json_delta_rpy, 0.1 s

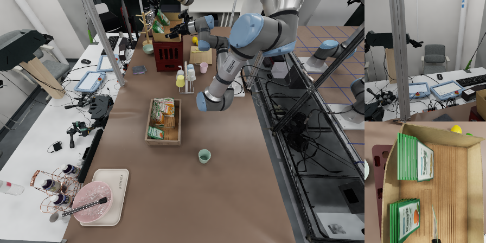R 629 -414 485, -34 0 -94, -94 1 34, 1. L 521 -15 473, 90 -26 -34, -28 -96 0, 88. Camera 382 1113 1013, 2 -57 -82, -100 -3 -1

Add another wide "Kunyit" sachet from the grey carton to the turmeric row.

{"right": {"grip": 0.00}, "left": {"position": {"x": 2.9, "y": 2.9, "z": -5.5}, "rotation": {"roll": 0.2, "pitch": 0.5, "yaw": 0.0}}}
